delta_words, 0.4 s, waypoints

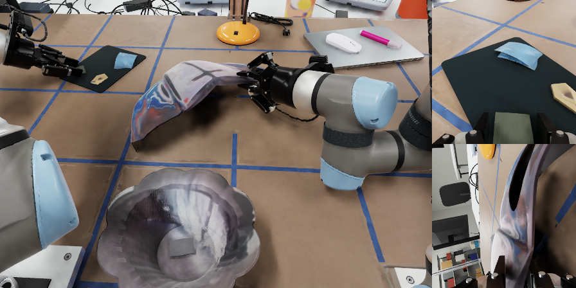R 60 394 572, -62 34 71, 13 93 -34, 22. L -405 465 734, 72 57 39, 49 -1 -87, 51. Camera 481, -1 73 68, 100 1 0

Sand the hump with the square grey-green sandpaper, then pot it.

R right 1 down 2 near 1 tipaway 0 close 22 L up 2 tipaway 0 close 5
